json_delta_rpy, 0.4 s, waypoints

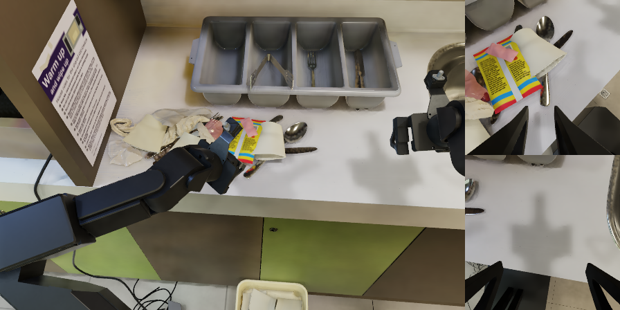R 451 -214 1043, 42 8 -90, 14 -99 -2, 90. L 425 138 968, 54 -49 -68, -66 -75 1, 29. Camera -15 80 1650, 56 8 -83, 9 -100 -4

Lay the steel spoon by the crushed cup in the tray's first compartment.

{"right": {"position": {"x": -31.0, "y": -12.6, "z": 0.6}, "rotation": {"roll": -1.1, "pitch": 0.2, "yaw": 2.2}, "grip": 1.00}, "left": {"position": {"x": -0.5, "y": -0.9, "z": -0.6}, "rotation": {"roll": 0.1, "pitch": 0.3, "yaw": -0.1}, "grip": 0.30}}
